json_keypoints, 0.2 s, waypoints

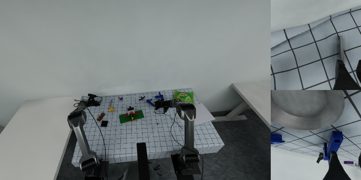R 499 -190 55, 47 53 -70, -76 64 -2, 32. L 562 406 53, 61 -22 -77, -35 -94 0, 22. Camera -113 7 984, 66 -1 -75, -5 -100 -3
{"right": {"points": [442.7, -253.7, 139.2, 519.2, -206.7, 55.4, 479.1, -173.0, 54.1]}, "left": {"points": [489.0, 432.1, 144.9, 554.3, 386.0, 53.0, 568.8, 425.4, 53.1]}}

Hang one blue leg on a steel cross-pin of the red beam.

{"right": {"points": [445.6, -259.8, 134.9, 522.9, -213.8, 51.1, 483.5, -178.0, 51.3]}, "left": {"points": [488.7, 431.8, 144.8, 554.1, 385.8, 52.9, 568.6, 425.0, 53.1]}}
